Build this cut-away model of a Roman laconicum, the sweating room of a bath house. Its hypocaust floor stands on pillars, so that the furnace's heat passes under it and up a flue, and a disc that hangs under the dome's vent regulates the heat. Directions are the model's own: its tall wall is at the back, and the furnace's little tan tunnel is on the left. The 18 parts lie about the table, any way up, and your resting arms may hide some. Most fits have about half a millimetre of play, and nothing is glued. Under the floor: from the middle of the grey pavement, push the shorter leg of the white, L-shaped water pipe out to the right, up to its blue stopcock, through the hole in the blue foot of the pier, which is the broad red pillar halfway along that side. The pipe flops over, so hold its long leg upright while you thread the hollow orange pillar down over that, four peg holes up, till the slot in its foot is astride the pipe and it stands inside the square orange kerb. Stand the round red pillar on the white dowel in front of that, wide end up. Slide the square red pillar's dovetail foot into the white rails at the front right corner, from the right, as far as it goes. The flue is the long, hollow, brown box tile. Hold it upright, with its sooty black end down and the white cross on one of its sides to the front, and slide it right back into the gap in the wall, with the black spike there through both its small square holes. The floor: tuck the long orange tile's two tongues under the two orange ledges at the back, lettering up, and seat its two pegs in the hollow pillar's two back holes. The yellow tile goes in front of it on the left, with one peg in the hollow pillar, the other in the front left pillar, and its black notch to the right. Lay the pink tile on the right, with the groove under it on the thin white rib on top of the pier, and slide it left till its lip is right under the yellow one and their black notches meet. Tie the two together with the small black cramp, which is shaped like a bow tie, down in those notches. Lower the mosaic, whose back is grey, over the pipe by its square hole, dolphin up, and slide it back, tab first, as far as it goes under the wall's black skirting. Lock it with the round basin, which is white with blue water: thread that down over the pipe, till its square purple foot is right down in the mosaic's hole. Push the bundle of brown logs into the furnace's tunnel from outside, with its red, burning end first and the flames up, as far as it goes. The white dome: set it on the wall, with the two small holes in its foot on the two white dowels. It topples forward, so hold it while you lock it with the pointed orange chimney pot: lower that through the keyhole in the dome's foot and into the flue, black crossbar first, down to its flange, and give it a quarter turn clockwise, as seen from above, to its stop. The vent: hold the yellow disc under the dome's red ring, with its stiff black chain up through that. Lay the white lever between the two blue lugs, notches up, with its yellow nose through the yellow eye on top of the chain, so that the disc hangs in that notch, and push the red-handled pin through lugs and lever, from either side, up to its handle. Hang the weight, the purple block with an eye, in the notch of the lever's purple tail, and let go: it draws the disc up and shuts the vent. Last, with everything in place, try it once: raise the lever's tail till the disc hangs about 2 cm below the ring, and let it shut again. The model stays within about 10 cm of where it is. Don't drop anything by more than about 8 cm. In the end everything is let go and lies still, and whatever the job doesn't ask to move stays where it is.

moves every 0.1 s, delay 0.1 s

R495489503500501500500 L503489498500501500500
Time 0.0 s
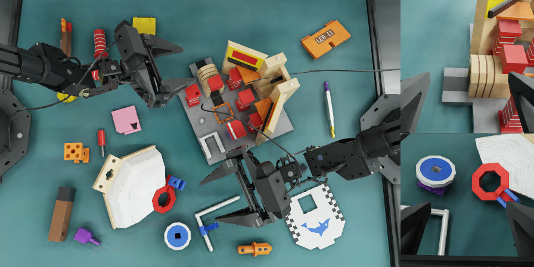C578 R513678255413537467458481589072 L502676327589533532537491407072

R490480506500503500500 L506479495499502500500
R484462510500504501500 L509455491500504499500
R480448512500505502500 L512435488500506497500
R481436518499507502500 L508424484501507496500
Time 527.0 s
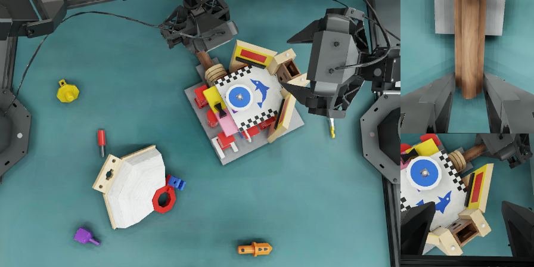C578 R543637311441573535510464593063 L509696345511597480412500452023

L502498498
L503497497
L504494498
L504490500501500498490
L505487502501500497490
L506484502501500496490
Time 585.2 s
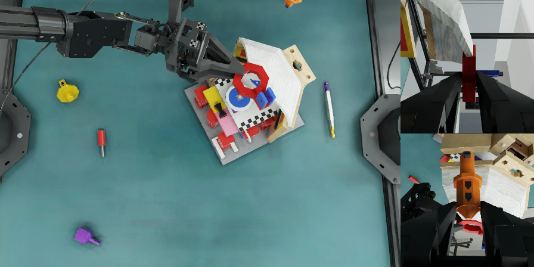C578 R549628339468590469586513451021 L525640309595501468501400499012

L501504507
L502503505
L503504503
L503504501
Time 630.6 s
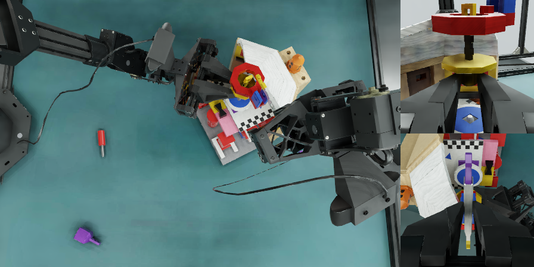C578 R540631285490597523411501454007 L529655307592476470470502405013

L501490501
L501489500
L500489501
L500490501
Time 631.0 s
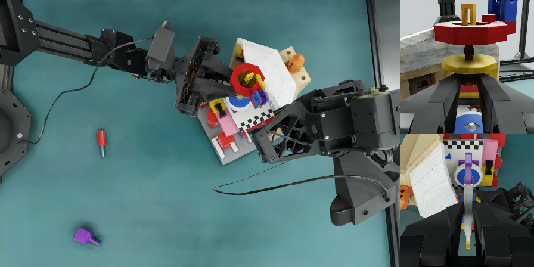C578 R540631285490597523411501454007 L529655307592476470470501405013

L499492500
L499491501
L499491500
L499493499
L499494501
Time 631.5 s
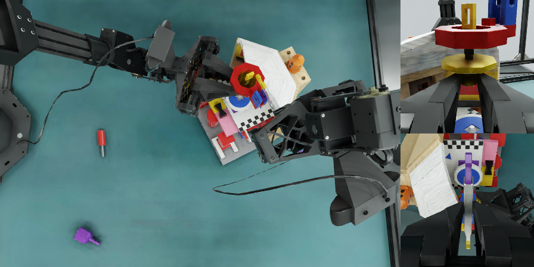C578 R540631285490597522411501454007 L529654307592476470470502405013

L499493500
L500493501
L499494501
L499494500
L500493501
L499493500
L500493501
L500493501
L499492501
L500493501
L499493501
L499492500
L499494501
L500493501
L500493501
L499492500
L499492500
L499493500
L499490501
L498488502501500498490
L498486501
L498485500
L498487501
L498491502
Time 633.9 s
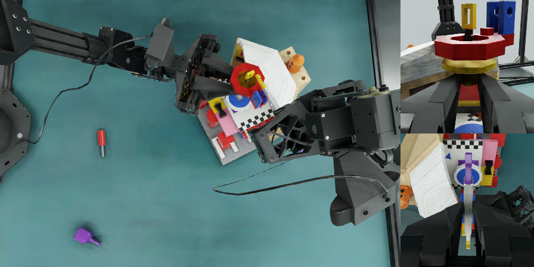C578 R540631285490597522411501454007 L529652307592475470470503405013

L499494501
L498494502
L499497501
L499501501499501500490
L499502500
hold
L500502502
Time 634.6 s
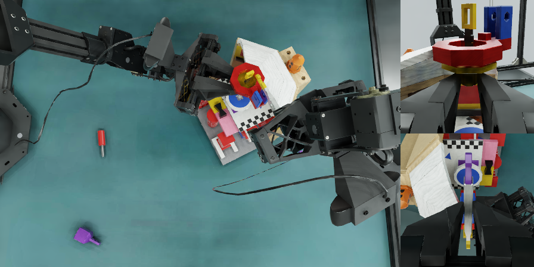C578 R540631285490597522411501454007 L529651306591474469469503405013

L500502503
L500502503
L500503502
L500503502
L500501504
L500501502
L500502502
L500501502
L500502502
L500502502
L500502502
L500502503
L500502502
L500501503
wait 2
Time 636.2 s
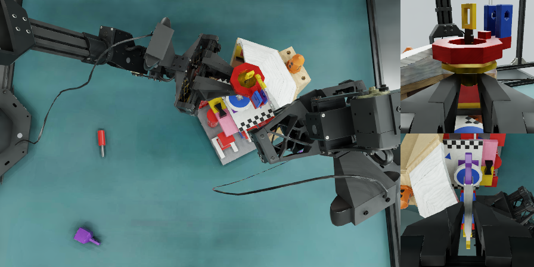C578 R540631285490597522411501454007 L529651306591474469468502405013

hold
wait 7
R499503501
R499503502
R498506502500501500493
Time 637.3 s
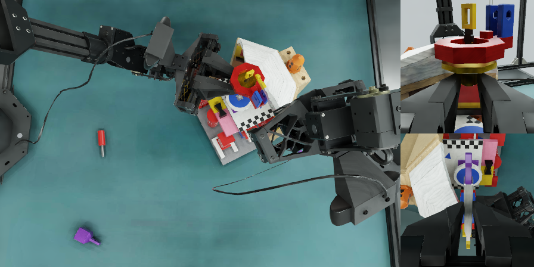C578 R539631285489597522411501454007 L529652306592474469469502405013

R499507502
R500509502500501499493
R499510502501502499493
R500508502
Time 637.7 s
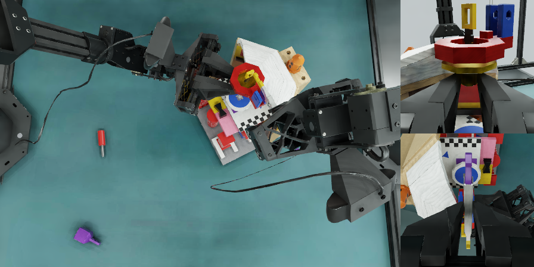C578 R539632286488597522411500455007 L529652306592474469469502405013

R501507500
R501506500
R501505500
R500504500
R500504500
R501504500
R501503500
R500504500
R500504500
R500504500
R500504500
R500504499
R500504500
R500504499
R500504500
R500504500
R500503499
R500504499
R500504499
R500503500
R500504499
R500504499
R500504499
R500504499
R500503500
R500503499
R500503499
R500503499
R500503499
R500503499
R501505499
R502506499
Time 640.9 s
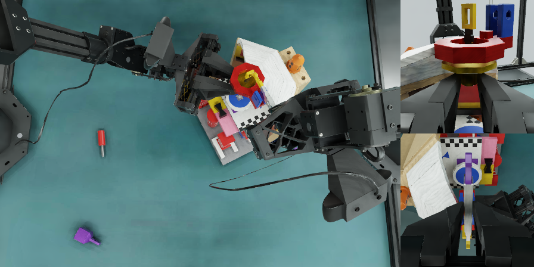C578 R539633286489597523410500456007 L529652306591474469469502405013

R502508499
R502509500500500498493
R501507500
R501505499
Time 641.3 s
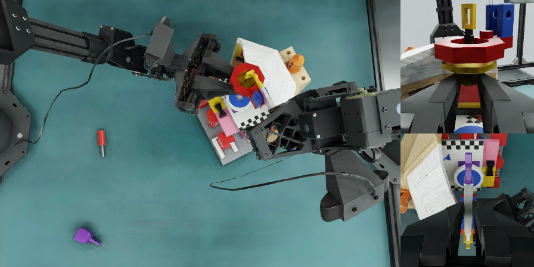C578 R539634286490597523410501456007 L529652306591474469469502405013

R501504499
R501504499
R500501499500500500493
R499499499499500501493
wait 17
R501501499501499499493
hold
R501501499
hold
R501504499501499499493
R502507499501499498493
R502508499
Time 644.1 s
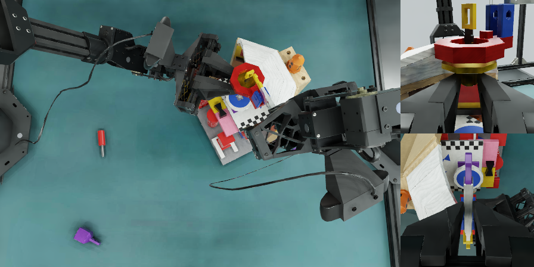C578 R539635287490597523410501456007 L529652306591474469469502405013

R501507499
R500507498
R500507498
R501507499
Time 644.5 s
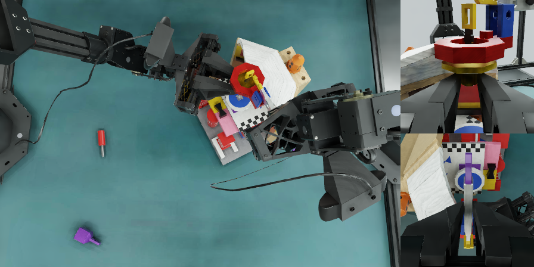C578 R539637286490597523410502456007 L529652306591474469469502405013

R501507499
R500507498
R501504499500500501493
R502502499
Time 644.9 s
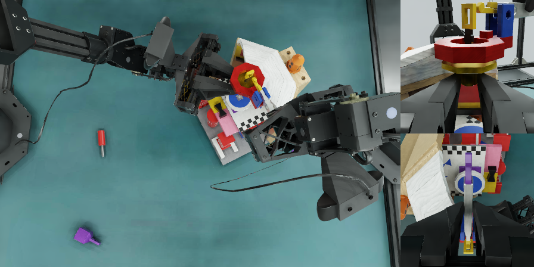C578 R539638286490597523411502455007 L529652306591474469469502405013

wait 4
R499502499
R497502500
R497502500
R497503500
R497503500
R497502501
R497502500
R497502501
R497503501
R497502500
R497502500
R497502501
R497503500
R497502501
R497502500
R497502500
R497503500
R497502501
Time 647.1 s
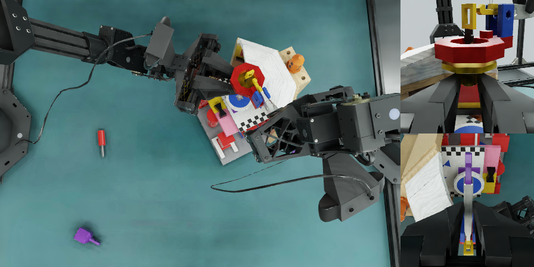C578 R539638286489597523411501455007 L529652306591474469469502405013

R498503501
R497502500
R497502500
R497502501
R498503501
R497502500
R497502500
R497502501
R497502501
R497502501497501498493
R496501502494502496493
R495500503494502496493
R495497504496501498493
R496498502
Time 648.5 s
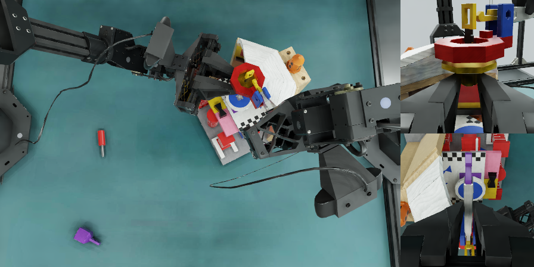C578 R539639286493598518410502457007 L529652306591474469469502405013

R496499502
R496499502
R496500503
R495500502
R496500502
R496500502
R496500502
R495500502
R496499502
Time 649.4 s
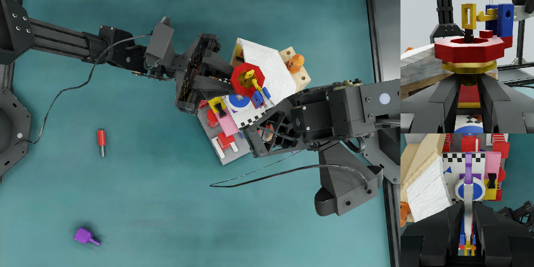C578 R539638287494598517410502457007 L529652306591474469469502405013

R497499501
R497499501
R497500501
R497500500
R497500500
R497500500
R497500501
R497500500
R498499501
R498499501
R498499500
hold
R498500500
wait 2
R498501501500500499493
R496500502500500498493
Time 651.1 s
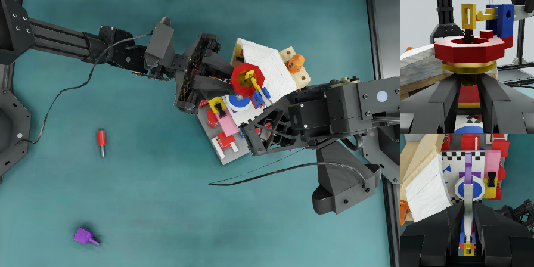C578 R539638287494598517410502457007 L529652306591474469469502405013

R497500502
R498501501
hold
hold
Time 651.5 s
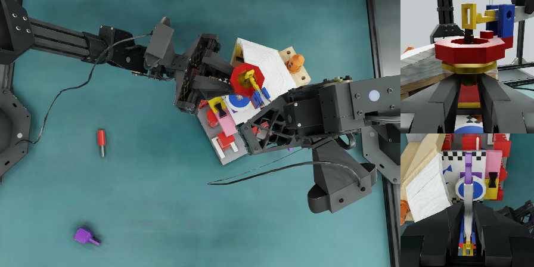C578 R538639287496598517410504457007 L529652306591474469469502405013

R499499500
R500499500
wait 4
R500498500
R499497499
R498498502
R498500504
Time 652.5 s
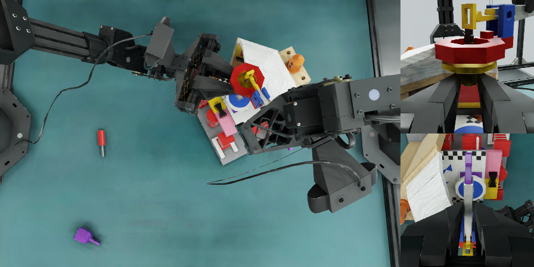C578 R538638287496598517410504457007 L529652306591474469469502405013

R497500505
R497501506
R497501505
R497501506
